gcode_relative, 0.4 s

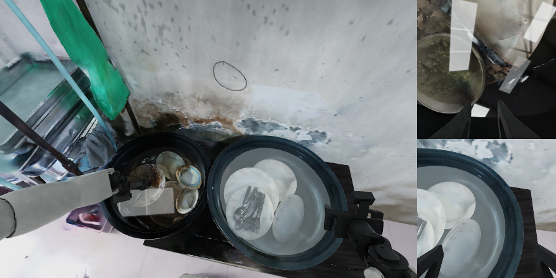R 391 -305 1099, 78 -10 -62, 1 -99 17, 89. L 428 488 809, 9 12 -99, -91 -40 -13, 27. Base. Head 8 55. Camera 151 67 1723, 57 8 -82, 14 -99 0

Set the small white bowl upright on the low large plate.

T2 G91 G1 X0.1 Y1.4 Z-7.3 A1.8 B0.3 C-3.9 S27.6
